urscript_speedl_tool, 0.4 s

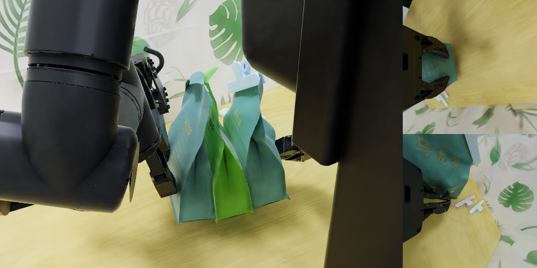R 137 671 936, -41 70 59, 91 33 24, 0. L -52 665 868, 23 92 33, -17 -29 94, 61. Camera 743, 0 56 83, 100 0 0

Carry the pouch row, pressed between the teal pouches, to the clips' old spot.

speedl(in_tool([-0.097, 0.099, -0.031, -0.08, 0.03, 0.09]), a=5) # right
rq_move(255) # right
speedl(in_tool([-0.063, -0.079, 0.073, 0.04, -0.03, 0.13]), a=5) # left
rq_move(92) # left
